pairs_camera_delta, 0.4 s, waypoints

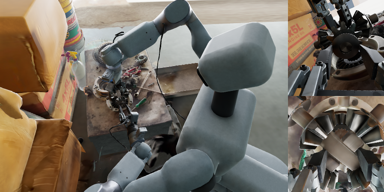R -152 -9 1123, 0 61 79, -92 -31 24, 44. L -120 58 1076, -37 -74 57, 84 0 54, 42. Camera 1016, 0 -61 -79

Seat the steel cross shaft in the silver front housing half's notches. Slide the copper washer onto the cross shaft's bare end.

R: position x=-1 y=-1 z=+1 rotation rx=+0.1 ry=+0.0 rz=+0.1 grip=-44 | L: position x=-4 y=-8 z=+5 rotation rx=+0.0 ry=+0.1 rz=+0.1 grip=-7
